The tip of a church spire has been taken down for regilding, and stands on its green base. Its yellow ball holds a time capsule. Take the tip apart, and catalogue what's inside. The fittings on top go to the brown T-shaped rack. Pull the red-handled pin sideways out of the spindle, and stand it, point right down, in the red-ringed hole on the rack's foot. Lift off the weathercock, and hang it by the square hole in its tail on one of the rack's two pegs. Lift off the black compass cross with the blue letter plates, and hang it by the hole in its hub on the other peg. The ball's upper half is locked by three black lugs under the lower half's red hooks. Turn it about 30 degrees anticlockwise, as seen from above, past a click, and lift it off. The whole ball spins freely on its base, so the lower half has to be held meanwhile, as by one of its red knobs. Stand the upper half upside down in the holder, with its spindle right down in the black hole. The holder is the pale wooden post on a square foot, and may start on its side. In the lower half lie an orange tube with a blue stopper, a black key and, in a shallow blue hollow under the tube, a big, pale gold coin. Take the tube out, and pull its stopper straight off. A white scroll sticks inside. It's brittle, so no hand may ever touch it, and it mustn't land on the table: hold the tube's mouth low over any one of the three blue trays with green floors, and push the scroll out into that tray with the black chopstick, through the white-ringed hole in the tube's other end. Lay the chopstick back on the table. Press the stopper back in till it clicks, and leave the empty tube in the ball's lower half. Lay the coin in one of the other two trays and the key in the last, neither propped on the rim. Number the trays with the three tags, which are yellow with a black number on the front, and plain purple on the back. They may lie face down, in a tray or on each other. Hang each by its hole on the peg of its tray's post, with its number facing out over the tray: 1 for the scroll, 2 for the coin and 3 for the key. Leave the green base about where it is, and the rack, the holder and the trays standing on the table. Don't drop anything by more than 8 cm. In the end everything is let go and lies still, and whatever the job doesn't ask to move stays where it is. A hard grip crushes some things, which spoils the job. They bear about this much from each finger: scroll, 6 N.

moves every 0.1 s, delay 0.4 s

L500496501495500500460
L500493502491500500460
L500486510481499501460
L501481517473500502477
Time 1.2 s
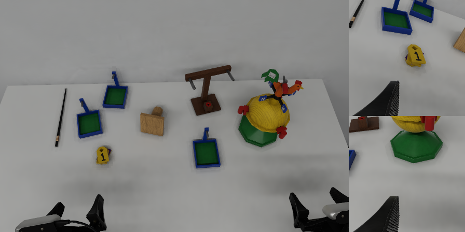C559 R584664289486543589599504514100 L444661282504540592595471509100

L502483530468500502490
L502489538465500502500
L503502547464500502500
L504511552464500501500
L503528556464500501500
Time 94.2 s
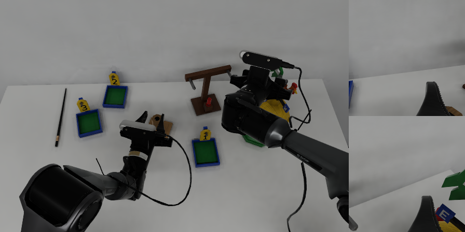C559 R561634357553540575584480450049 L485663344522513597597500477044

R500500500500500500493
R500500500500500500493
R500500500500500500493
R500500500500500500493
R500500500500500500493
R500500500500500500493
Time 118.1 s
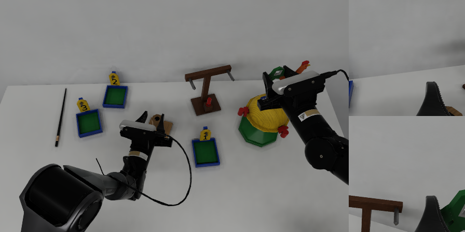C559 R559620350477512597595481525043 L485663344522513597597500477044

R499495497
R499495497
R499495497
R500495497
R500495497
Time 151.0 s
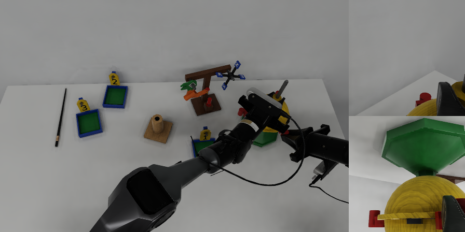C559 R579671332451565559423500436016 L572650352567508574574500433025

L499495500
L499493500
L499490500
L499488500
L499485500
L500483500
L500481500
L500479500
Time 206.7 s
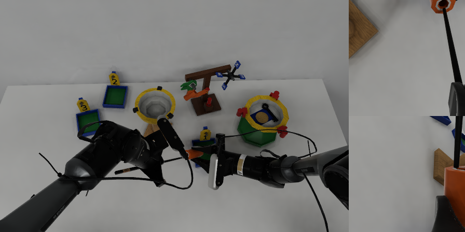C559 R512680321416537539507437577027 L489660306526595519548504413005

R505508502498502497490 L503499503
R504506502 L503500502
R503505501 L502500502
R502503501 L502500502
R502502501
R501502501
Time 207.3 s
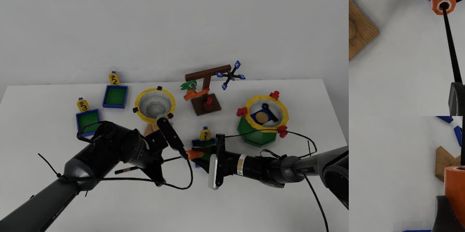C559 R512681321416539538506437577027 L489660306527594520549504413005

R501501500
hold
hold
hold
L500502499
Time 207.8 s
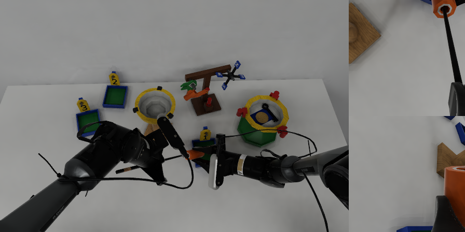C559 R513681321417540539506437578027 L490659307528594521549505413005

L500502498
L501503499499500501496
L502504499
L504504501
L506504503
L505503503
L506502504
L506502504
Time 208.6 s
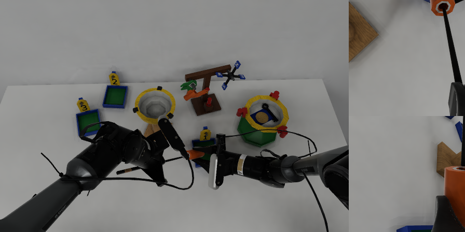C559 R513681321417540539506437578027 L490661306527594520548504413005

L507502505
L506501504
L506501504
L506502505
L507502505
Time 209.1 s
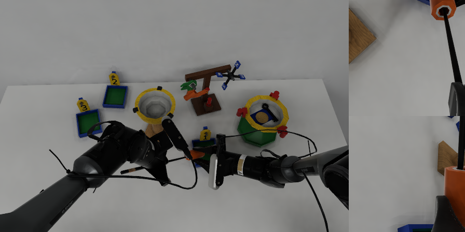C559 R513682321417541539506438578027 L492663307527594519548504413005

R498498500 L507502505
R498497500 L507502505
R497497500 L508503506
R497496500 L509504506
R497497500 L507503505
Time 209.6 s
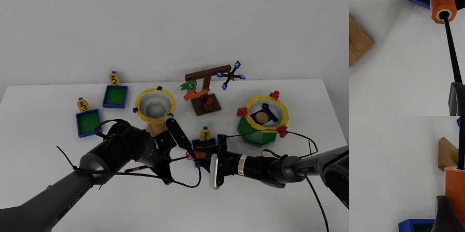C559 R514682322418542540506438578027 L494664308527594519549503413005

R498498500 L506502505
R499498500 L507502505
L508503505
L507502505
L507502505
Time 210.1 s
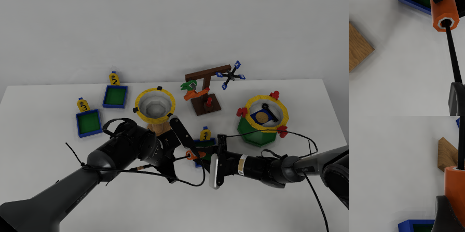C559 R514682322418541539506438578027 L496666310527594519549504413005

L507502505
L508503505
L506502504
L507502504
L507502505
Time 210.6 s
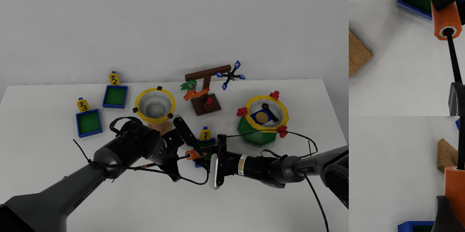C559 R514682322418541539507438578027 L499668311527594519549503413005

L508503505
L507503504
L505502503
L503500503
L502499502
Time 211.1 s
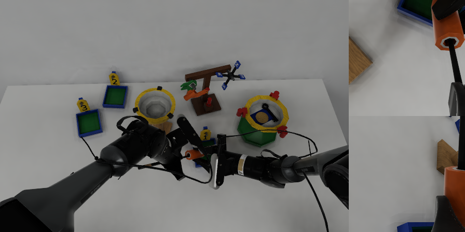C559 R514682322417540539507438578027 L501670313527594519549504413005

L501499501
hold
L501498501
L501498501
hold
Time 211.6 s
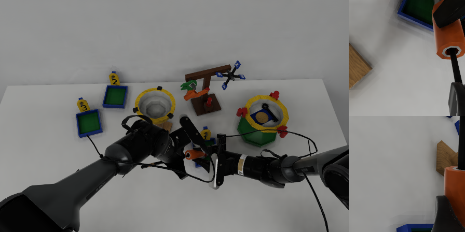C559 R513682322417540539507438578027 L502671314528594519549504413005

hold
hold
hold
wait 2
L495497498
L491494496
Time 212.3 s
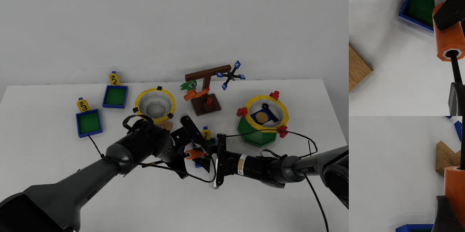C559 R513681322417540539507438578027 L503671314527594520549505413005

L482488491499500500496
L474482487
L469478484
L468476482
L467477484500498500496
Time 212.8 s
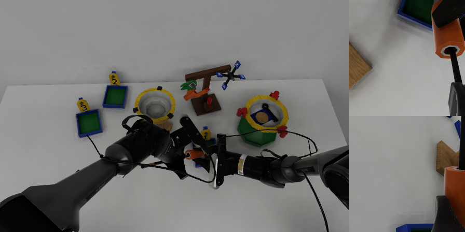C559 R513681322417540539507438578027 L502670313527594519549504413005

R500500499 L466478487501497500496
R500500499 L459485502505489500496
R500500500 L452491517508482501496
R500499500 L441497534513473501496
R500498500 L434498546518467501496
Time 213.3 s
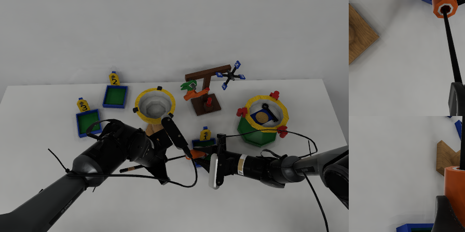C559 R513682322417540539507438578027 L490661307526594520550505413005

R499493500 L428496548522465500496
R499489500 L425493546524465499496
R499483499 L424490542525467498496
R499479499 L426488541525469497496
R499481499 L434492547523475496496
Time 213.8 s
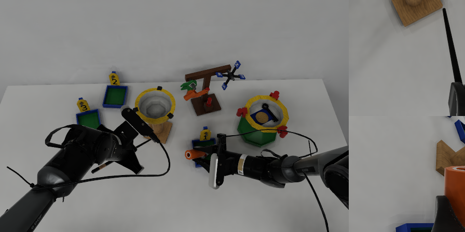C559 R514681322418541540507438578027 L468659316514591539574517434005

R499485499 L442497554521479494496
R499492500 L449511560517485493496
R499496500 L452518564515488491496
L453526562514491490496
L453532558513492488496
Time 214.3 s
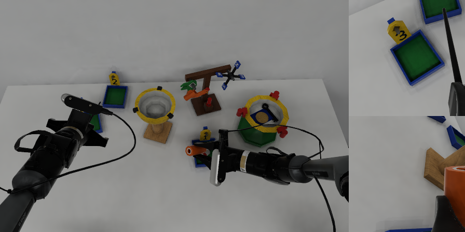C559 R514674322418540540507438578027 L437657333490574566594530481005

L453540549512493485496
L454546542511495483496
L463548530509497483496
L471547521508498485496
L484537512506499490496
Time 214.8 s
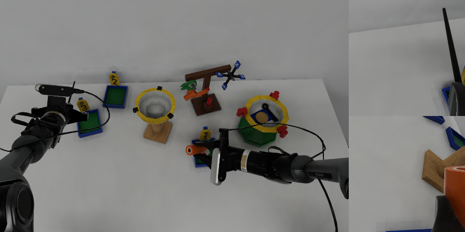C559 R514673322418541540507438578027 L415670356486564576598519503005

L491528507505500495496
L495514504504500498496
L497505504504500500496
L497501502503499500496
L497500501
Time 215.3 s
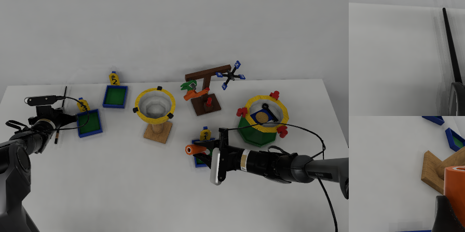C559 R513673322418540540507438578027 L402692365493560580600500509005

L497499500
L497499500
L497499500
L497499500
L498500500
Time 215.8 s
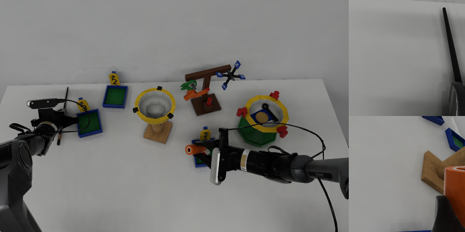C559 R513673322418540540507438578027 L402695366494558582600499508005

L498500499
hold
hold
hold
hold
hold
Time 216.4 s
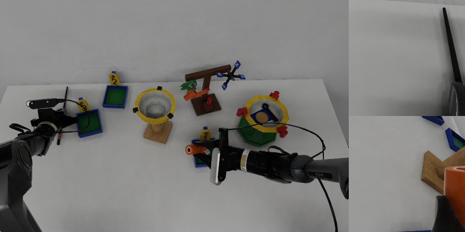C559 R513673322418540540507438578027 L402694366494557582600499509005

L500501499500500500514
L500501499500500500514
L500500500500500500509
hold
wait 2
R504494493501499501490 L500495499
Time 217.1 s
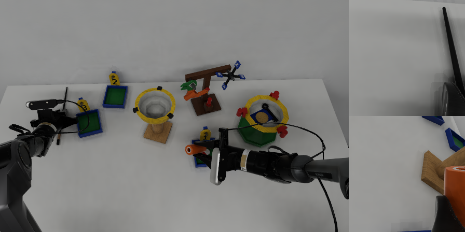C559 R513673322418540540507438578027 L402695366493557582600499509017

R507487486 L500492497
R516476469503499502490 L501480494501500501500
R523468454505500503490 L501468492503499502500
R530468442506500503490 L505453499505500505500
R533470435507500504490 L510444507506501507500
R534479434507500504490 L518436517506501509500
R534488434507500504490 L526431525505502510500
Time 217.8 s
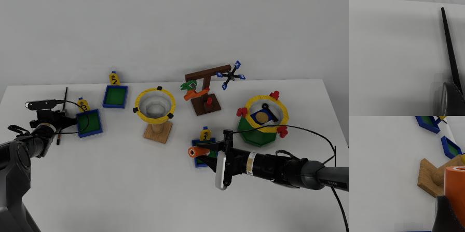C559 R515668318417538540507436576027 L402694365493557582600499509017

R527498448505500503490 L531426527506502510500
R519505461503500502490 L534424525506501509500
R510506479 L540431519505502507500
R505504490 L545438516503503506500
R502502497 L557456513499505503500
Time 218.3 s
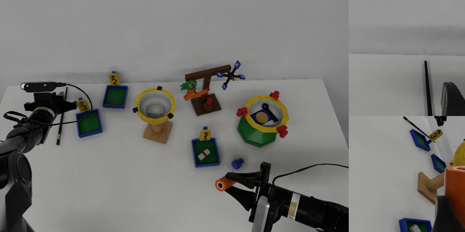C559 R531654290414528544511427568027 L407670370489549586599508508017

R502502499 L566471511496507502500
R502503499 L574486506494509501500
R502503499 L578493503493509500500
R501502499 L580499498492510500500
L580502495491511500500
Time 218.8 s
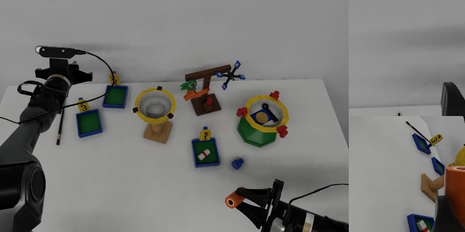C559 R535655283414526544511426566027 L422648379488545589598517505017

L580504489490511501500
L580503485490512501500
L579503479490512501500
L578503475490513501500
L576503470490514501500
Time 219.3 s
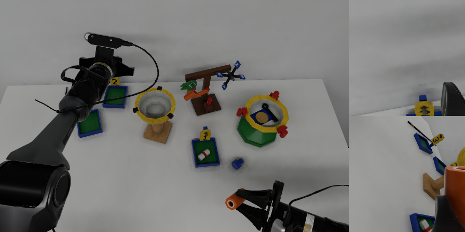C559 R535655283414526544511426567027 L457645382502554584598516487017

L575503467490514502500
L573502462491514502500
L571502458491515502500
L567505454490515502500
L564507452490515503500
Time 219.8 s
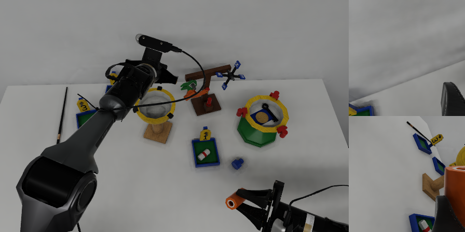C559 R535655283414526544512426566027 L487647375516564575594513469017

L558518449489515504500
L553528448489515505500
L546539447489514506500
L541545446488514507500
L535549443488514508500
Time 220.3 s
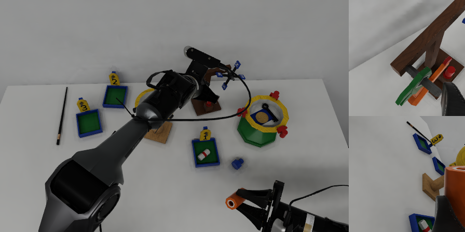C559 R535655283414526544512426566027 L517649360529573561586509449017

L532550440488514509500
L527547440489514509500
L524544441489513508500
L516534453492510507500
L511525464494508506500
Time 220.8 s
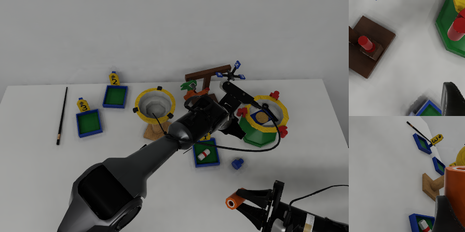C559 R535655283414526544512426566027 L538666338534585541572504430017

L505513479496505504500
L501505488498502502500
L500502493
L500500495
L501499496
